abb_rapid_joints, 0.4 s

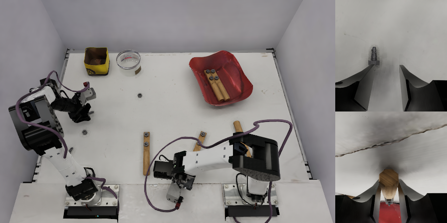R joints 79 103 52 -45 14 -71, 116 -79 21, 20 -16 -97, 41 91 -6, 27. L joints 25 109 69 -46 40 88, 345 377 48, 29 -56 -78, -87 -49 2, 42. Camera -164 18 978, 49 0 -87, -1 -100 0
T_ROB_R: MoveAbsJ [79.4,103.2,51.7,-45.3,13.7,-71.1], vmax, fine, tool0;
T_ROB_R: g_MoveTo 27.0;
T_ROB_L: MoveAbsJ [24.7,108.7,69.3,-46.2,39.7,87.6], vmax, fine, tool0;
T_ROB_L: g_MoveTo 42.2;

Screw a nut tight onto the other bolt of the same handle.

T_ROB_R: MoveAbsJ [78.9,102.9,51.5,-43.2,15.7,-70.4], vmax, fine, tool0;
T_ROB_R: g_MoveTo 0.0;
T_ROB_L: MoveAbsJ [27.5,112.0,73.2,-48.0,44.8,90.8], vmax, fine, tool0;
T_ROB_L: g_MoveTo 43.3;
